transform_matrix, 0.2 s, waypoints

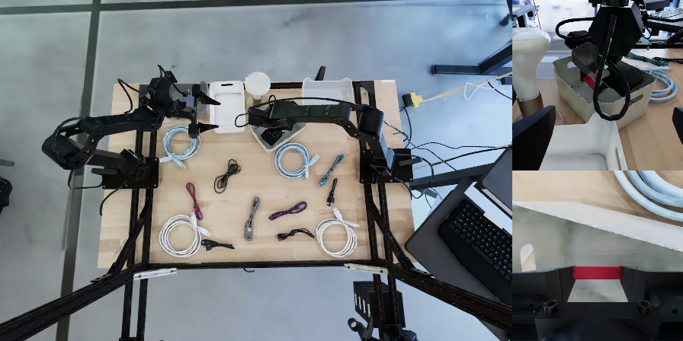R 183 -105 32, 33 -18 -93, -64 68 -36, 50. L 175 144 163, -6 -97 -22, -100 7 -1, 80. Camera -164 16 924, 18 -1 -98, -2 -100 0
right matrix: -0.694 -0.641 0.328 0.183 -0.713 0.677 -0.184 -0.105 -0.104 -0.361 -0.927 0.032; gripper: 0.050
left matrix: -0.022 -0.998 -0.063 0.175 -0.216 0.066 -0.974 0.144 0.976 -0.008 -0.217 0.163; gripper: 0.080

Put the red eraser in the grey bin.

right matrix: -0.698 -0.636 0.328 0.183 -0.708 0.681 -0.187 -0.105 -0.104 -0.363 -0.926 0.030; gripper: 0.065
left matrix: -0.023 -0.998 -0.055 0.174 -0.215 0.059 -0.975 0.143 0.976 -0.011 -0.216 0.163
